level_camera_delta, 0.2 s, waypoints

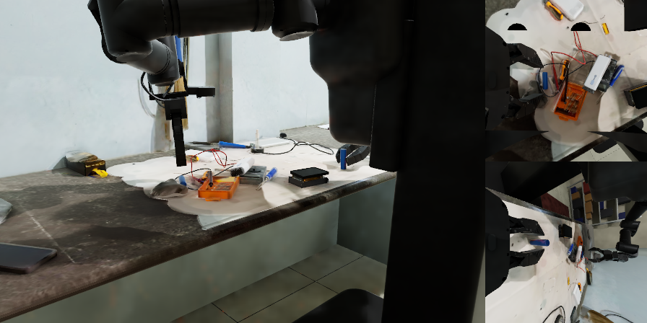R 319 319 1243, -76 43 -49, -52 6 85, 39. L -169 283 1079, 6 100 1, 18 0 -98, 73. Camera 351, 0 25 97, 100 0 0

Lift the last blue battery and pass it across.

R504478502500500500501 L504517501500497500499
